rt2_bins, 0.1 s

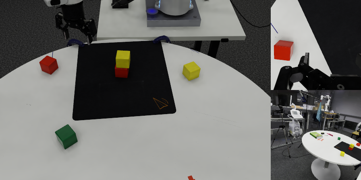R 375 -411 142, 2 0 -100, 37 93 1, 90. Camera 1248 -213 810, -68 1 -73, 2 100 0

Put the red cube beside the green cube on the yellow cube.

0 125 108 123 128 128 122 0
